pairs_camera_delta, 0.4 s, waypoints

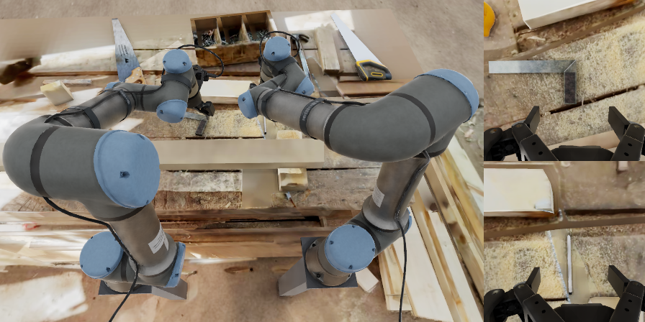R 98 -235 1130, -1 29 96, 100 0 2, 88. L -169 -172 1088, 4 33 94, 96 24 -12, 88. Camera 989, 1 -48 -88

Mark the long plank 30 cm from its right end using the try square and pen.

R: position x=-1 y=-5 z=-7 | L: position x=+0 y=-4 z=-6 rotation rx=+0.3 ry=+0.3 rz=-0.2 grip=-1
